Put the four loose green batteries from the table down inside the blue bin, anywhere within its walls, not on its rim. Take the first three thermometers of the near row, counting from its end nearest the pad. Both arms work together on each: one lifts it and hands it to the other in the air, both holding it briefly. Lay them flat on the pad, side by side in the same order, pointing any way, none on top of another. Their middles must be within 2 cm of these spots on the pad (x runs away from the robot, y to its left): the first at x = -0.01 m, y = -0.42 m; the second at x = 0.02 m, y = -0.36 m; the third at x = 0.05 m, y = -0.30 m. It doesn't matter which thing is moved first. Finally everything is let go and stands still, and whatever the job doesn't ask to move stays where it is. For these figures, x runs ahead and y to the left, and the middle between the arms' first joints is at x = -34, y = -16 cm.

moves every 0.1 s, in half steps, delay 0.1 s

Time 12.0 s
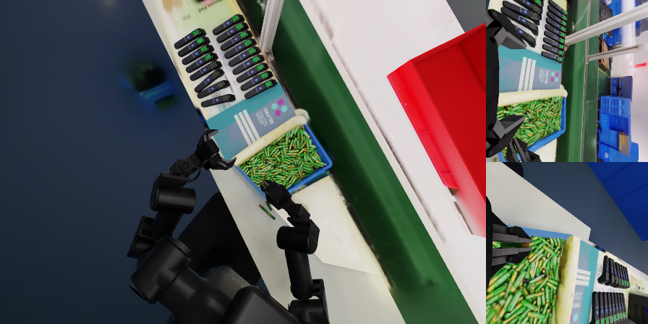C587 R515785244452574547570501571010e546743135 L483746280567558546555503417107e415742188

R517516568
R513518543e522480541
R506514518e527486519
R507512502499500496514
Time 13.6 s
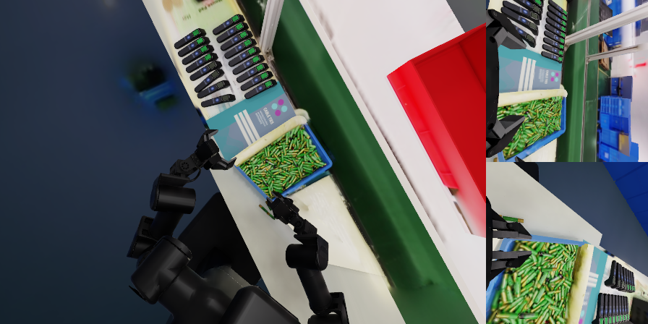C587 R523784226458578546567492574022e562738121 L483746280567558546555503417107e415742188

R512520427498498494500
R507514457
R507514464500500497500
R510512464502498496500
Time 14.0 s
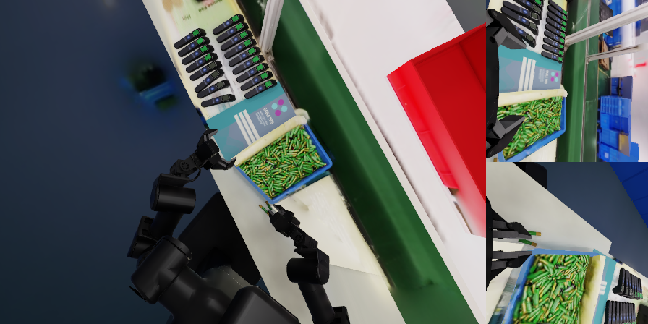C587 R524787216460580545566491575022e564737111 L483746280567558546555503417107e415742188

R511518456
R507510477
R504510482500500497500
R505508484
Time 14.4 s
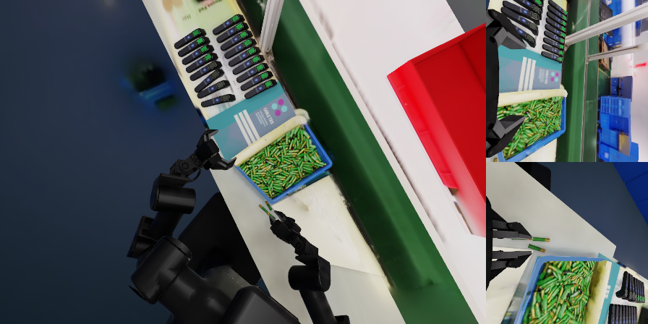C587 R526789210460580545565490575022e565735105 L483746280567558546555503417107e415742188

R504510479
R505508484
R506506488500500497500
R505506491
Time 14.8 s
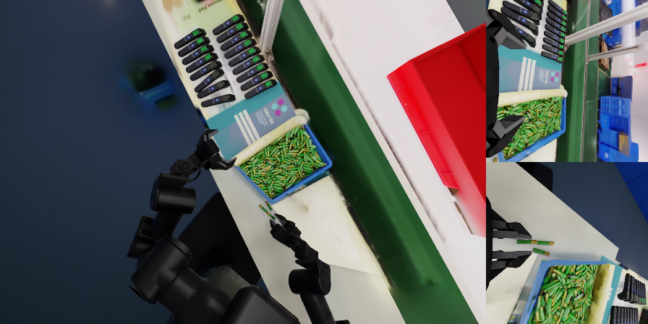C587 R526791206461580545564489576022e565734101 L483746280567558546555503417107e415742188

R503506490
R501506489
R503506490
R504504495
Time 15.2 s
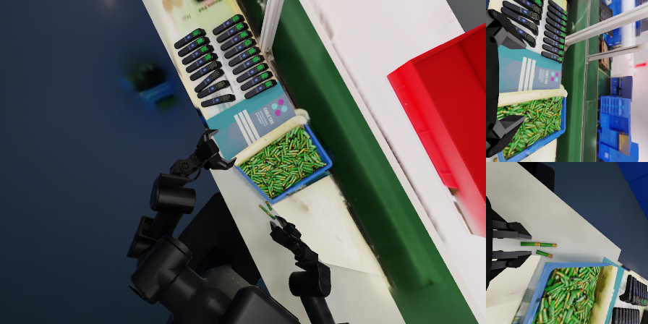C587 R526792204462581545564488576022e566733099 L483746280567558546555503417107e415742188

hold
hold
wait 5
R489504509
R479510519
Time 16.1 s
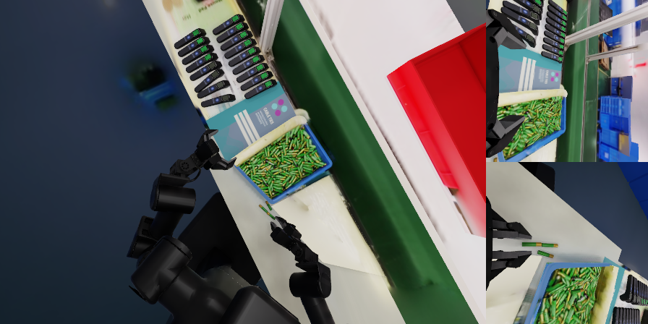C587 R527792204462581545564488576022e565734099 L483746280567558546555503417107e415742188

R471518525
R474526525
R482530516
R491528507
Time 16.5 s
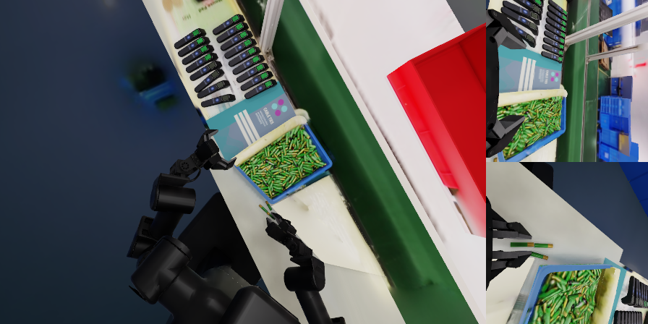C587 R522797208462581545565488576022e563736103 L483746280567558546555503417107e415742188

R497524502
R496520501
R494510499500500500478
R494504499500500500478
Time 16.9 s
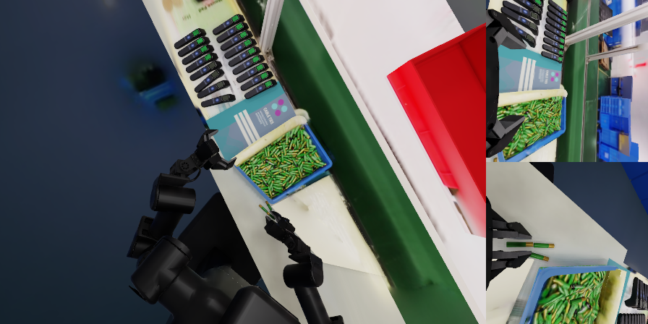C587 R523801208462581545565488575017e562737104 L483746280567558546555503417107e415742188

R494500499500500500488
R496500501500500500491
R496500501500498500491
R494498502500498500491
R496474501
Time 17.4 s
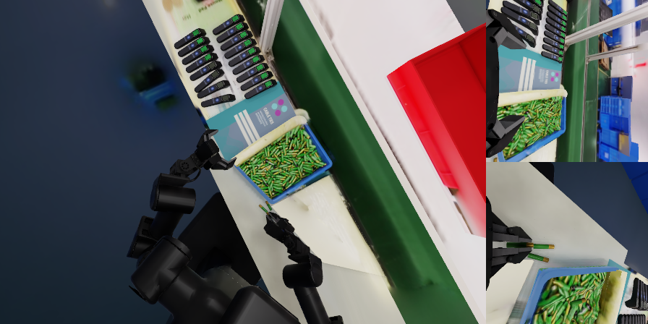C587 R522801208463581545564488576010e562737104 L483746280567558546555503417107e415742188

R498448501
R500416503
R504400502
R504434505
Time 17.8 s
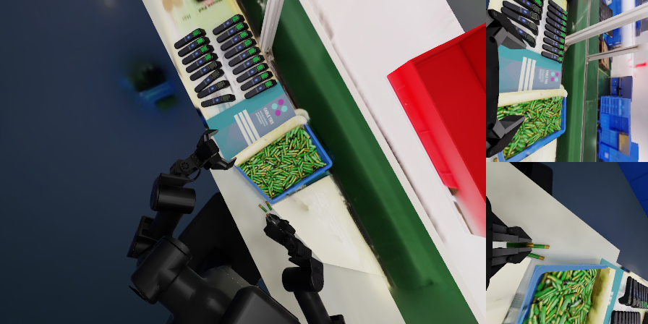C587 R521790207462581544564489576010e563736104 L483746280567558546555503417107e415742188

R504476505
R503500498
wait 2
R504500515
R506500534
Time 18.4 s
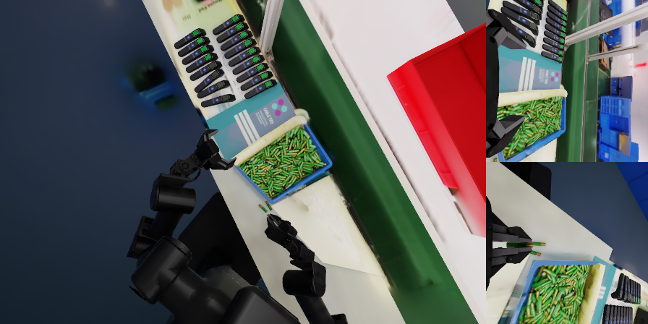C587 R522784208462581545564488576010e565736106 L483746280567558546555503417107e415742188

R506500556498500501491
R506498566
R508496572
R507496571498500501491
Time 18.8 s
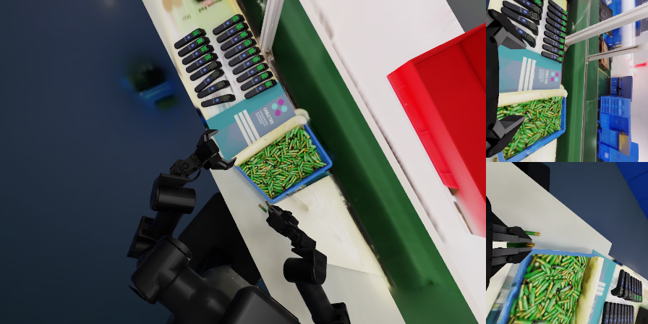C587 R523785219462581544564489576010e564737116 L483746280567558546555503417107e415742188

R505498572
R506496574
R505496572500500503491
R504496570
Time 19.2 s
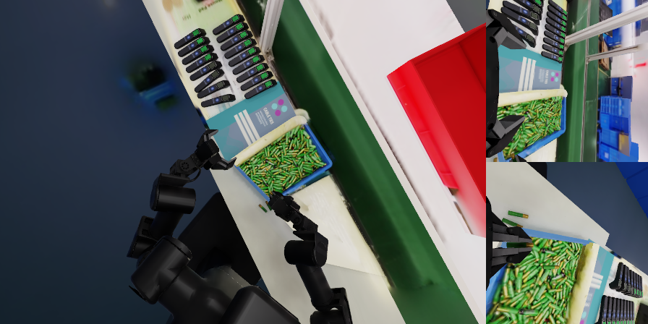C587 R525785232461582543564491576010e563737129 L483746280567558546555503417107e415742188

R508496572
R508496572498500501491
R508498572
R506500574
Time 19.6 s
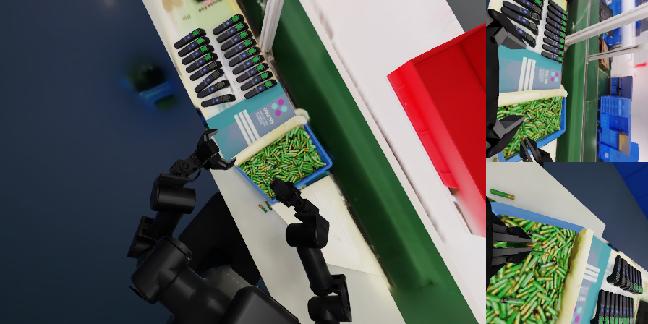C587 R526785246460582542564493576010e561736142 L483746280567558546555503417107e415742188

R507510571500500503491
R507518568
R507518542e501478540
R502514516e511484517
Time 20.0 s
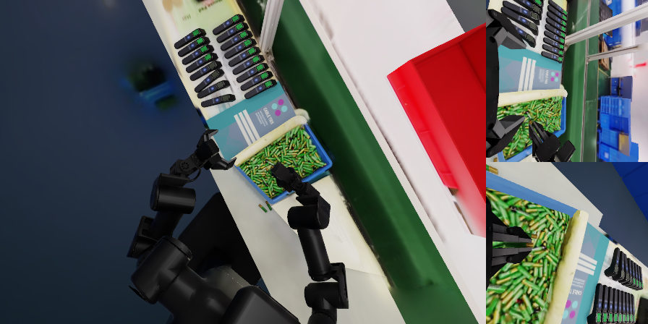C587 R527788258459581541565494576010e558732153 L483746280567558546555503417107e415742188

R504510502500500497516
R504506499499500498516
R499490488499500498513
R496476478498502497500
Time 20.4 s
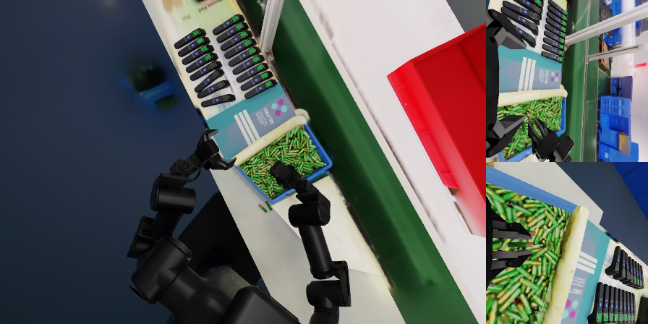C587 R527789259459582541565494576022e560731154 L483746280567558546555503417107e415742188

R488472459499502496500e526500475
R482474443498500494500e529502465
R484486434498500491500
R480494435498500494500
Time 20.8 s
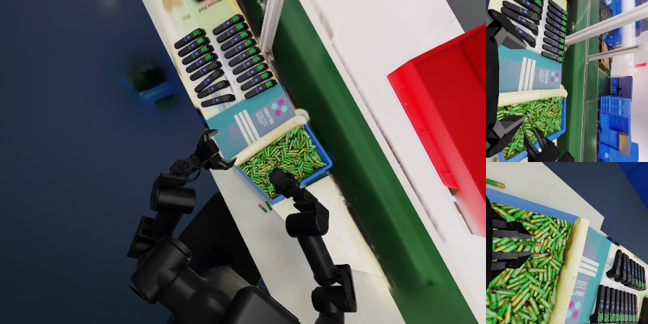C587 R525784250463584541566492575024e564731149 L483746280567558546555503417107e415742188

R479504428496502495500
R481502429498502494500
R478504429498500494500
R478504429496500495500
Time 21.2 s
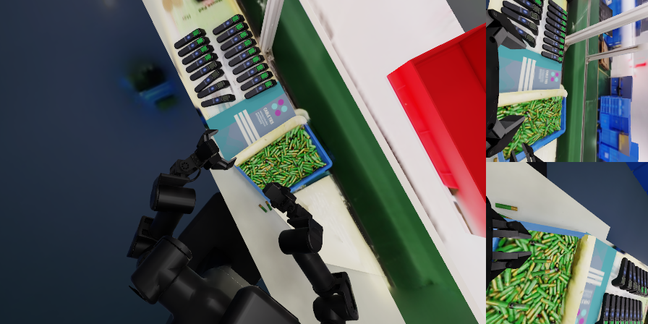C587 R522783237468586540566491574024e565734140 L483746280567558546555503417107e415742188

R479508430496502495500
R479510430498502494500
R481518436
R484522447498500497500
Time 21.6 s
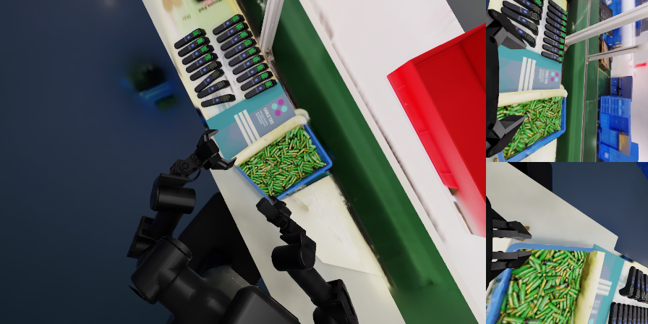C587 R518785224472588539567489573024e565736133 L483746280567558546555503417107e415742188

R490522457496502495500
R489512476
R491512482
R497514482
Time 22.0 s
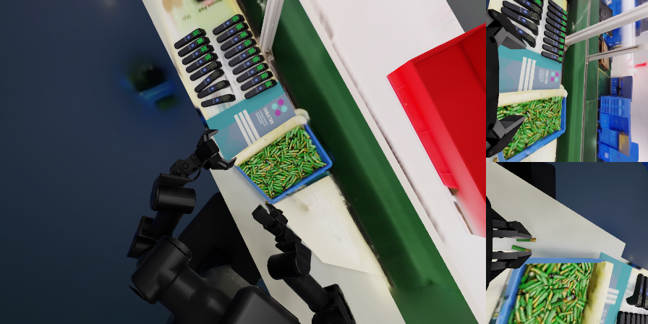C587 R516788217474589538567489573024e564737128 L483746280567558546555503417107e415742188

R495516481499500498500
R495514484
R495510486
R496510488
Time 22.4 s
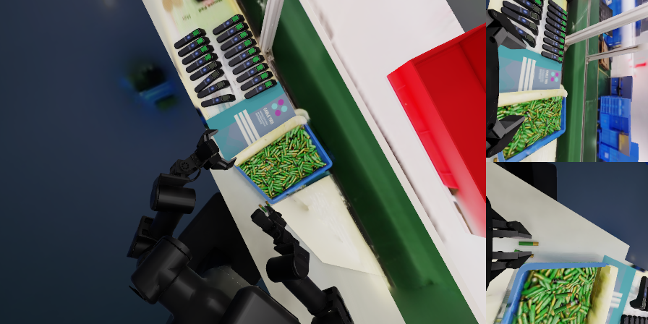C587 R516790214475589537567488573024e564738125 L483746280567558546555503417107e415742188

R495508491500500497500e486508488
R497508490e486508488
R490510487
R494506492
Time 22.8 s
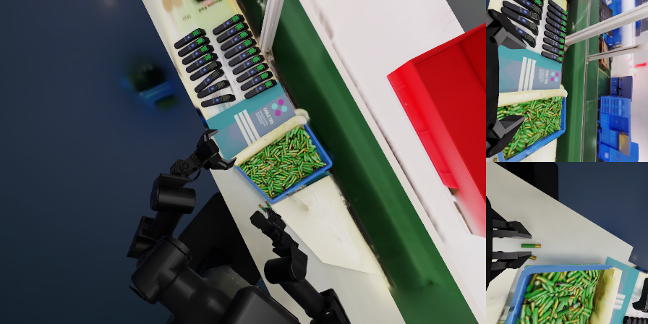C587 R515792212476590538567487573024e562739123 L483746280567558546555503417107e415742188

R498504497
hold
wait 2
R491506512500502500500
R484512522
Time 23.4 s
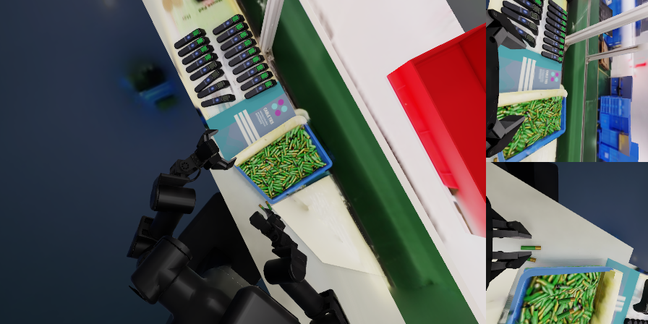C587 R515793212476590537567488573024e561739123 L483746280567558546555503417107e415742188

R478518530500504500500
R480524533
R487528523
R497530510
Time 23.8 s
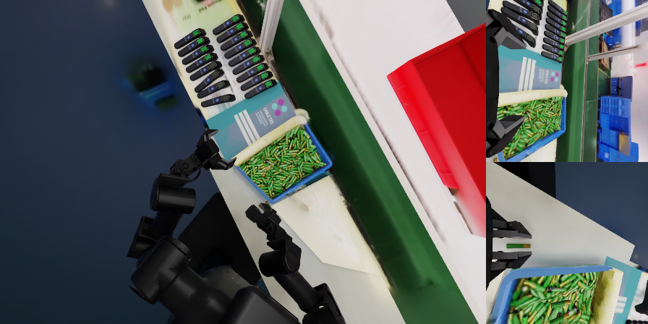C587 R511797217477590538569487572024e557741127 L483746280567558546555503417107e415742188

R502526503
R501520502
R498510501500502500476
R498502501498502501476e489504496
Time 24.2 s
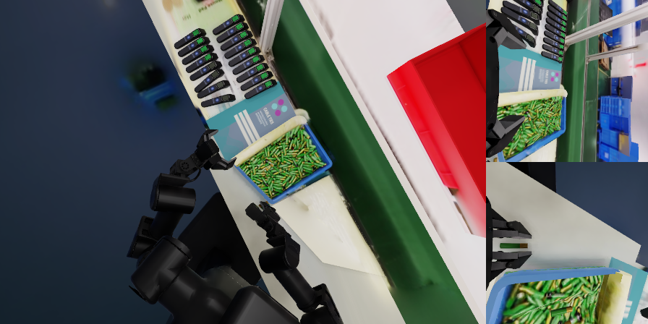C587 R512801218477590538569487572019e555741126 L483746280567558546555503417107e415742188

R500500500498500501486
R498500501501500502491
R498500501501500502491
R501500502500500500491
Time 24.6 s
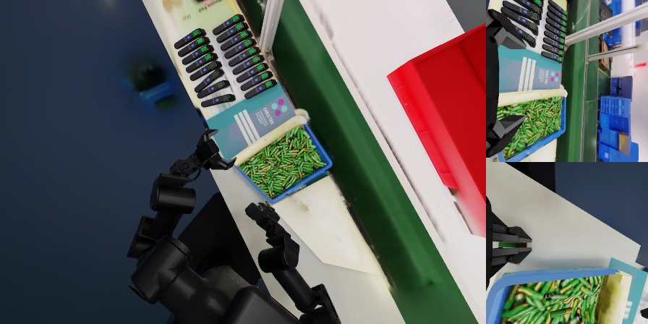C587 R511802218477590538569488571010e554742126 L483746280567558546555503417107e415742188

R496474495
R493448491
R489416496
R494400499
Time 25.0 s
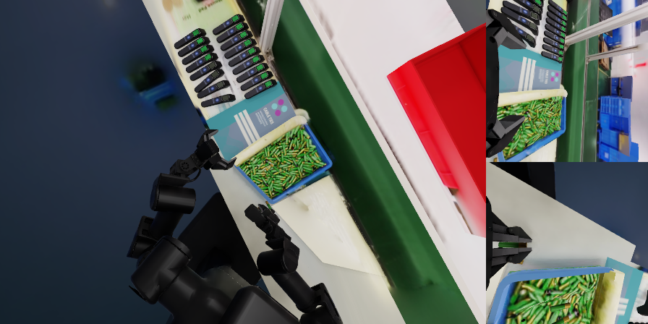C587 R511795216477590537569489571010e555741127 L483746280567558546555503417107e415742188

R498432507
R496474508
hold
hold
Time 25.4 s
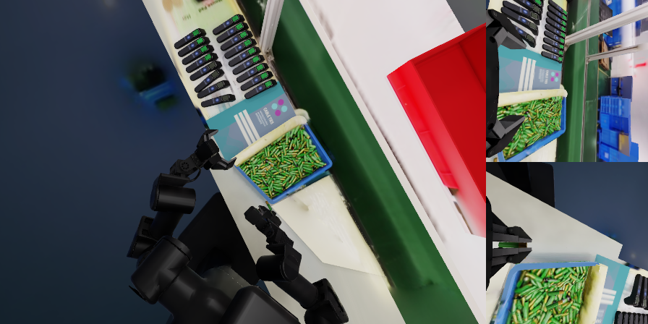C587 R511785216477590538569488571010e559739132 L483746280567558546555503417107e415742188

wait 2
R507498512 L496506505501502502460
R517498525 L496512511500502503460
R533498543498502501491 L489520516499502506460
R542498551 L489520521499504506460
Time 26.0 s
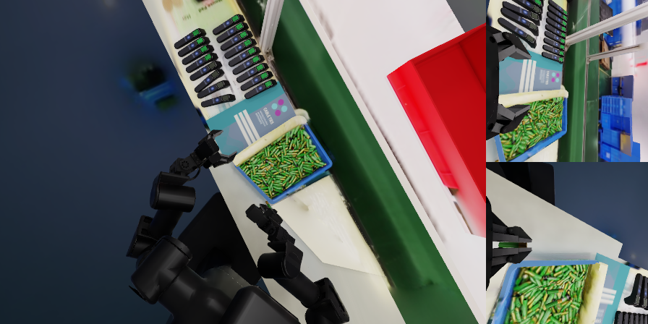C587 R512785219476590537569489572010e559738133 L482748282567558546554503416074e414741189

R547496557 L487522523499506506470e468488524
R546496556498502501491 L488522524501504507482e467486526
R543496555 L481524525502504509494
R546496556501500502491e504490528 L487524523501504507500
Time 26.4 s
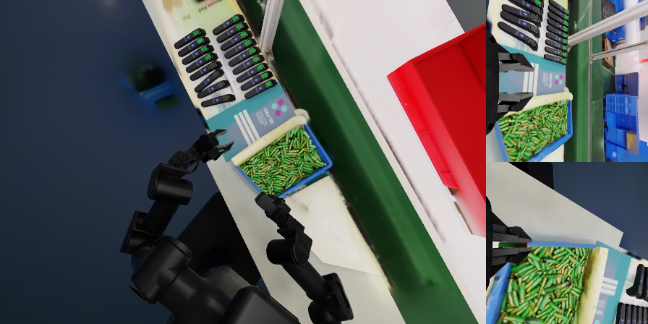C587 R520785229475590535569491572010e562736139 L481752286566561544551506414039e410740193

R544496554500500503491e504490528 L484524522501504507500
R546500553 L487522523502504506500
R543500555 L487524523499504506500
R543504555498502501491 L487524523499504506500e477486526
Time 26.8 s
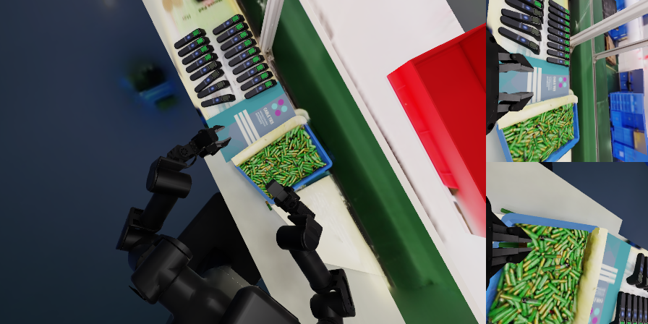C587 R529786239474590535569492572010e563733145 L478757290565564542548508413038e407738196

R542512551 L488520524501506507500e475486527
R542516551498500501491 L482522526502504509500
R526518530 L486524524501504507500
R511514514 L489524521499506506500
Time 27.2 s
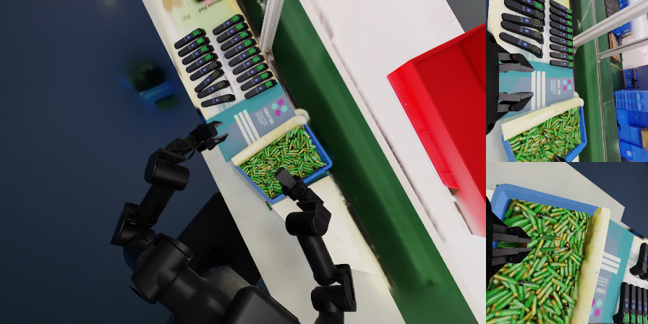C587 R536789248473590533569494572010e563731151 L475761295563567540545510412038e404736201

R500510503501502502527 L489522521499506506500
R498504501501502502527 L489522521499504506500
R495496494500492497522e521486504 L490524523501504507500
R491490489499482493506e532478506 L490524523501506507500
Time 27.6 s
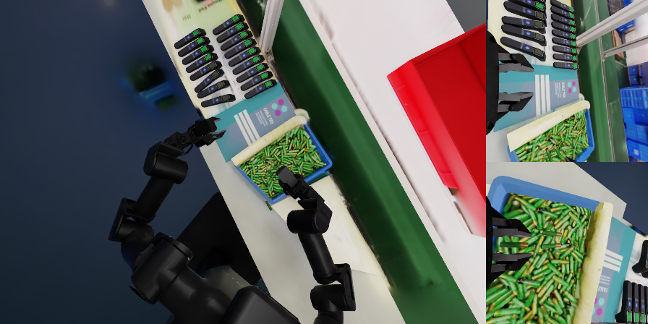C587 R536790248473590533569494572032e563730151 L473766299561569538542512410038e403735204

R495484481499472486521 L490522523499506506500
R489484473498466484521 L489522521499504506500
R488488469499464483514 L489522521502504506500
R488490469499464483500 L490522523502504506500
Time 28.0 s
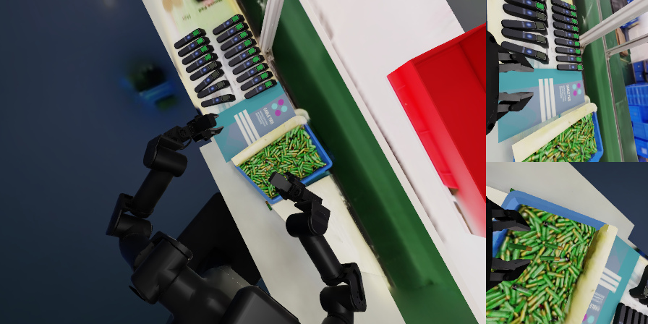C587 R533788244474593527552490585054e569726152 L471771304560572536538514409038e402734209

R487496467498464484500 L488524524499504506500
R486498468498464484500 L488522524499506506500
R486500465497464482500 L487520523501506507500
R486498465497462482500 L488520524501504507500
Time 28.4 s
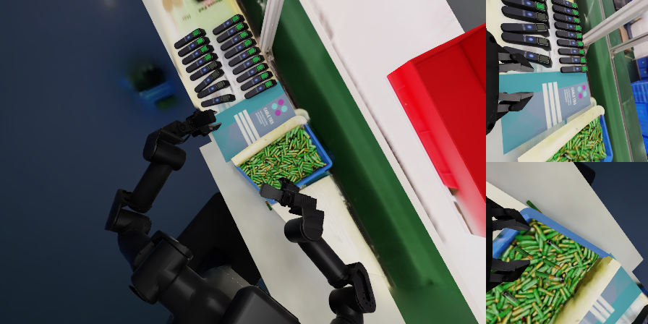C587 R530787237479596519528487595055e575721153 L468775308558574534535516408038e401732213

R486498465498462484500 L488520524501504507500
R487498467498464484500 L488520524499506506500
R486500465498464484500 L488518524499506506500
R484500467498464484500 L487518525501504507500
